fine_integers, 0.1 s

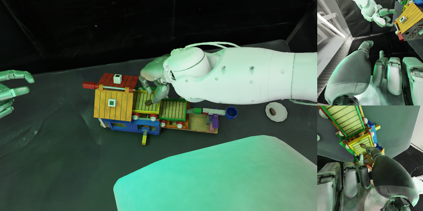R 483 23 164, -12 11 -99, -98 -19 10, 22, tips -45 -79 197, -43 -107 196, -25 -78 97, -5 -81 92, 14 -86 82. L 479 313 312, -2 -99 -13, 83 6 -56, 39, tips -49 71 197, -48 118 197, -27 76 99, -5 78 94, 13 84 84. Camera 159 60 799, 41 -7 -91, -17 -98 0
48258,2346,16360,-24009,19929,2621,2194,-4529,-7855,19742,-4255,-10715,19647,-2521,-7800,9689,-465,-8089,9150,1356,-8625,8167,47860,31251,31223,9475,17530,-15488,3908,-4928,7087,19691,-4813,11839,19718,-2651,7611,9855,-547,7843,9396,1284,8424,8394

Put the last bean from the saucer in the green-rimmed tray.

47443,1028,17159,-23579,20468,2724,2464,-4520,-7874,19735,-4247,-10691,19638,-2524,-7806,9683,-465,-8089,9150,1356,-8626,8166,47853,31246,31212,9485,17541,-15474,4016,-4893,7168,19670,-4797,11794,19708,-2651,7611,9855,-547,7843,9395,1277,8435,8384
